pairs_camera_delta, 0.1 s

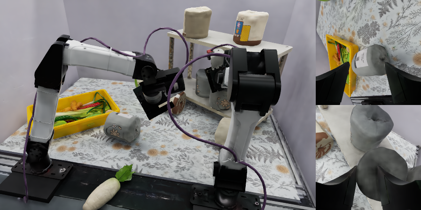R 252 -89 949, -8 -17 98, 94 -34 1, 40. L -44 4 830, 3 20 98, 48 86 -19, 74. Camera 597, 0 -86 -52

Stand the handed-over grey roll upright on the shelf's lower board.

R: position x=+0 y=-1 z=+0 rotation rx=+0.1 ry=+0.1 rz=+0.1 grip=-40 | L: position x=-11 y=-3 z=-5 rotation rx=+8.4 ry=-4.0 rz=+14.6 grip=+1
